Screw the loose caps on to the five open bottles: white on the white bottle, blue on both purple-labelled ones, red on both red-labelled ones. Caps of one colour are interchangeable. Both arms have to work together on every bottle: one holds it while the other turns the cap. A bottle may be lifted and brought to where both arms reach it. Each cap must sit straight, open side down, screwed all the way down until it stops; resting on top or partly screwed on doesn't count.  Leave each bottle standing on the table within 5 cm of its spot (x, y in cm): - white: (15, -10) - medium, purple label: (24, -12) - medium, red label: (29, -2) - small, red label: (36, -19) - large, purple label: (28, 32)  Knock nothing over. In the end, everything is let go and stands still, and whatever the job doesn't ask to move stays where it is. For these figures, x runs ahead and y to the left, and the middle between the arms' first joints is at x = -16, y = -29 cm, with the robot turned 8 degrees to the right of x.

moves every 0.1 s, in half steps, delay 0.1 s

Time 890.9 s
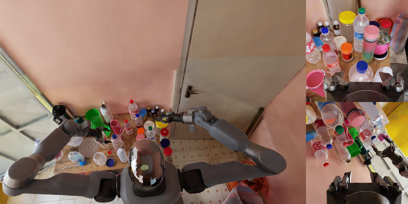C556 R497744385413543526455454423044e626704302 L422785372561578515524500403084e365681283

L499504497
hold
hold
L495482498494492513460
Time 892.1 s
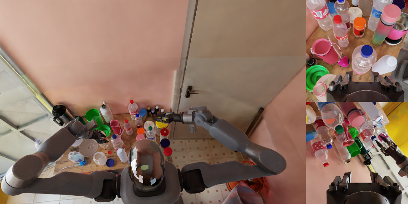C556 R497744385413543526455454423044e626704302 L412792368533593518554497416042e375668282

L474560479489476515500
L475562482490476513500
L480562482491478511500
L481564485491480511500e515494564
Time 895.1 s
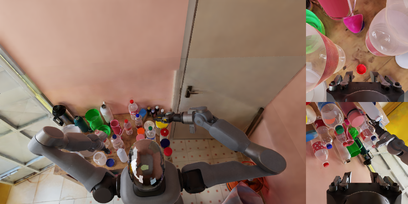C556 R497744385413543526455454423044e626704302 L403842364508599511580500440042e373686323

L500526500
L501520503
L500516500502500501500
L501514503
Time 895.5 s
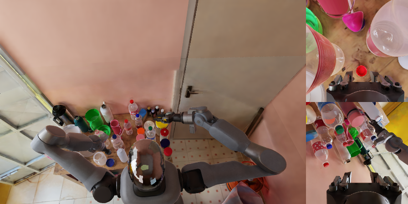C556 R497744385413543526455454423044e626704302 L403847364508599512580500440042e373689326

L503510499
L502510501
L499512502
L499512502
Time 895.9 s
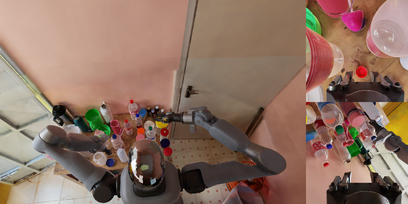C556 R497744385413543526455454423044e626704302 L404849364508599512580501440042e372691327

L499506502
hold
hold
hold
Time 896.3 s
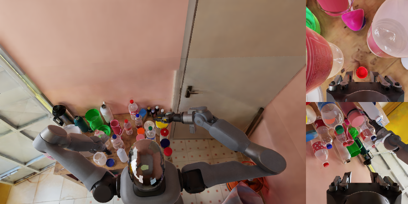C556 R497744385413543526455454423044e626704302 L404850365508599512580501441042e372693328

L500500500500500500471
L500500500500500500471
L500500500500500500479
L500500500500500500484
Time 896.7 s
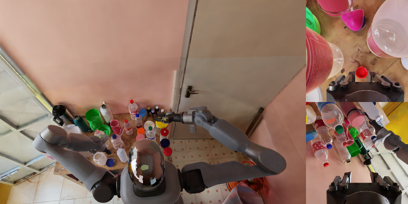C556 R497744385413543526455454423044e626704303 L404850365508599512580501441029e372692327

L500500500500500500484
L500500500500500500484
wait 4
R494502499493498506500 L497470497
R489506499485496513500 L494440493
R489510504483496514500 L496428494
R489510504481496513500e484466530 L498430490
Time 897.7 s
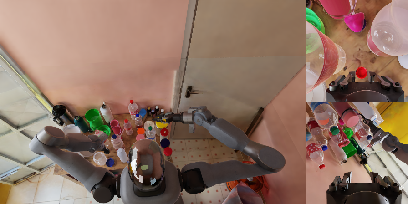C556 R495745384410539521460447426044e625702305 L403843364508599512580501441029e373686323

R488508503480494515500e482468534 L498428490
R489510506481496513500 L498428490
R489510506481496513500 L496430489
R488508503482496516500 L495430491
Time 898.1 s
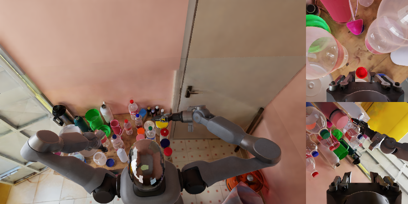C556 R492746384406531512469433433044e622697312 L402828362508599512580501440029e376675312

R489510504482496516500 L497430492
R488510503481496513500 L501428494501500498490e542442456
R487510505481496513500 L504428495502502496490e549444456
R488510503483494514500 L503430497502504496490
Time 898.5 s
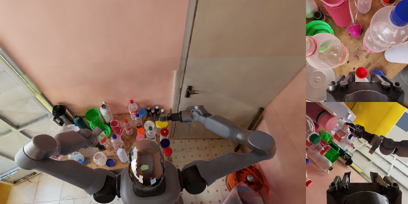C556 R490747384403522505479421442044e619695319 L401814361509599512580500440029e382664302

R488510503481496513500 L514434502504506491490
R487510505480496515500 L523434506506506487490
R488510503483494514500 L526436510506506487490e525476454
R488512503480496515500 L532438517507510484490e517484462
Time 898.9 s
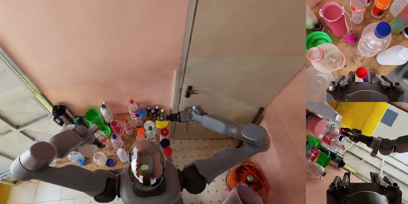C556 R487749384401511499491412453044e615695328 L405800361517598514577496437029e387658291

R486508502479496517500 L539444520509512480490
R488512503483496514500 L536454518508508482490
R487510505483494514500 L540456518509510480490
R485510504479494517500 L549454522510512478490
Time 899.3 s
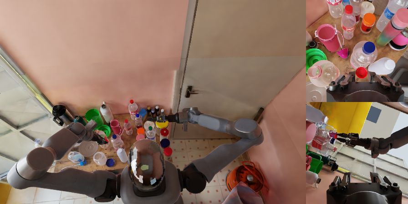C556 R484750384400499494503406465044e611697337 L413789365531593517571489430029e388657285

R488512503482496511500 L537462519508510482490
R488512501481496513500 L539462520507510481490
R486506502479494517500 L546456523508512477490
R487512500482494511500 L539464520508510482490e470524493
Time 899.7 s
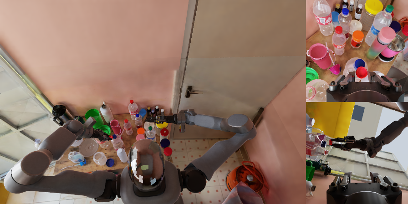C556 R481751384401487491514403479044e607701345 L423781369546587519563483424029e384660282

R488510503483496514500 L538464517508510482490e468528494
R486508502478494519500 L548454520508514477490
R487514500481496513500e488544525 L539462520508510482490
R486510502483496512500e493548521 L537464519508510482490
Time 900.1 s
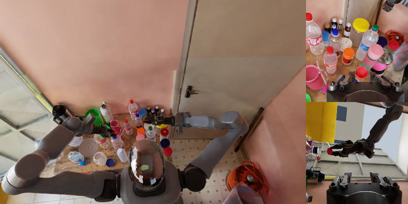C556 R478753383404475490525404493044e602708353 L431773373559578520554480418029e378665282

R487506505479494517500 L548458520508514477490
R488510503483496514500 L537464519507510481490
R486510502483496514500 L538464517507510481490
R486508502479494517500e490562517 L548458520508512477490
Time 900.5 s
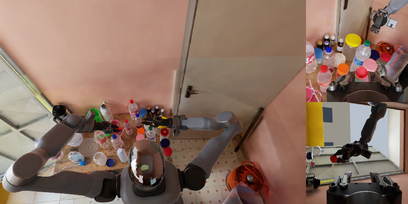C556 R476754384407464490535407507044e599716358 L440765377571568519544478413029e374669285

R487510500481494513500e498562508 L538466517506510483490
R485508504483496514500 L537466515506510483490e475532521
R479502503482496516500 L541460516507512479490e474536523
R476504500483496512500e483548512 L536464517507510481490
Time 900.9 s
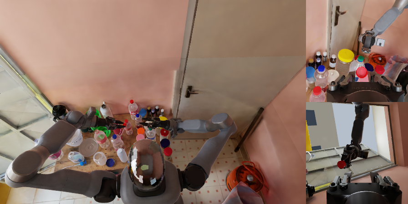C556 R473755384412453492545413521044e596726361 L449757380581556515533477409029e370674289

R488502501490498507500e501538498 L519482511504506491490
R490496502496500505500 L517486506503504493490
R484490501 L521482507502506490490
R480490500 L519482507502506490490
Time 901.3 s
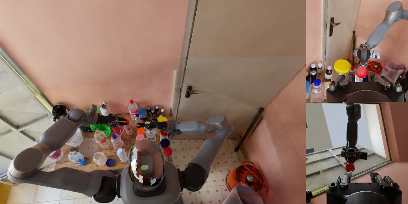C556 R469755384415448494548417527044e594732362 L454753383586549513527478406029e368678293

R483490499497500501500 L515486507502504492490
R487490500 L512486503502504492490
R490492498e501510498 L510490502502502495490
R489492499e501510498 L509492504502502495490
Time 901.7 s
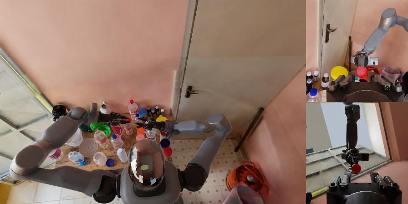C556 R466753384415448495549417528044e593732363 L457750384589544511523478405029e367679296

R491496500 L510490502
R491496500 L508492502500502496490
R492496498 L508492502502504496490
R496496500 L504496502
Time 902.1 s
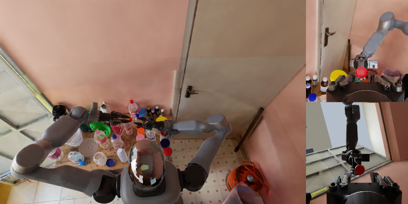C556 R465752383415448495549417528044e593733363 L459748385590541511521478405029e367679297

hold
hold
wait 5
R485490500501498503500
R469482501500498504500
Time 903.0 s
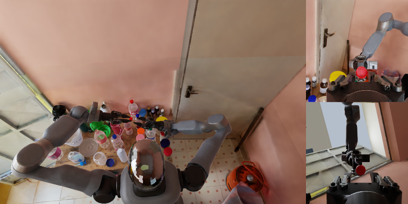C556 R464751384415448495549417528044e592733364 L459748385591541510520479404029e367680298

R465478499
R472484498
R486490498
R497496497
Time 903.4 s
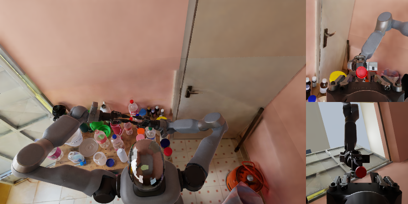C556 R458748384416446494550418528044e589733366 L459748385591541510520479404029e367680298

hold
hold
R500502500500500500467
R500502500500500500467
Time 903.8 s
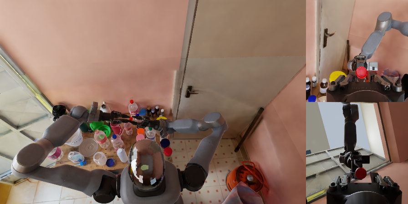C556 R458747383416446494550418528039e588732366 L459748385591541510520479404029e367680298

R500502500500500500477
R500502500500500500483
R500502500500500500483
R500502500500500500483
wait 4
L498498499500500500540
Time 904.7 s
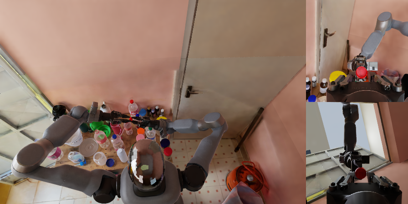C556 R458747383416446494550418528029e588733366 L459748385591541510520479404029e367680298

L496498498500500500540
L474486499500498500540
L451476497500498500540
R501496498514500493490 L437488502501494503533
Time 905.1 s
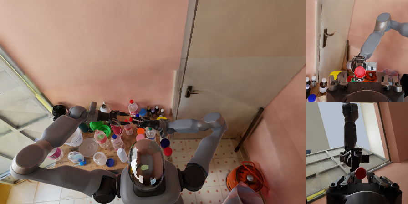C556 R458748384416446494550418528029e589732366 L456746384591541510520478404074e366680296

R501492498528502487490 L432508504501492503522
R504484506534504487490 L436528501500490504508e475532462
R504488502534504487490 L439538503502488505500e475536462
R502490501534504487490 L446540502502486505500
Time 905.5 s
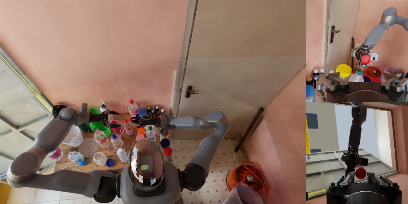C556 R458747383412456485543410511029e591727365 L443749384589543515526479406101e363684289

R502488501534504487490 L446542502502488505500
R502486501533502486490 L447540500502488505500
R504486502533502486490 L444542503502488505500
R502486501535504485490 L445540499504488506500
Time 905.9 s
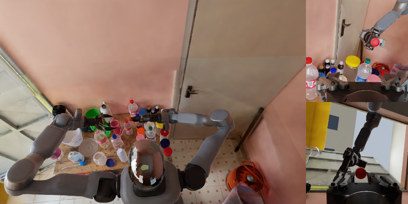C556 R458746383407470478533407488029e593719363 L432758384585547523535482408101e360689283

R502488501535504485490 L443542500502488505500
R503486499534502487490 L444540497502490505500
R503488499533502486490 L442542498502490505500e491518481
R503486499533502486490 L442540498503490503500e493520481
